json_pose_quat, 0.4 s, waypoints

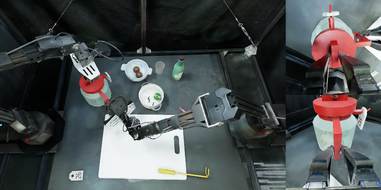R 106 166 67, 74 64 -21, 66 -75 0, 14. L 181 232 153, 0 0 -100, -78 -62 0, 14. Camera -223 11 811, 44 0 -90, -3 -100 -1
{"right": {"position": [0.106, 0.166, 0.067], "rotation": [0.221, -0.729, -0.272, -0.588], "gripper": 0.014}, "left": {"position": [0.181, 0.232, 0.153], "rotation": [0.002, 0.900, -0.436, 0.001], "gripper": 0.014}}

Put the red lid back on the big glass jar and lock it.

{"right": {"position": [0.106, 0.167, 0.067], "gripper": 0.000}, "left": {"position": [0.181, 0.231, 0.149], "rotation": [0.002, 0.893, -0.450, 0.001], "gripper": 0.034}}
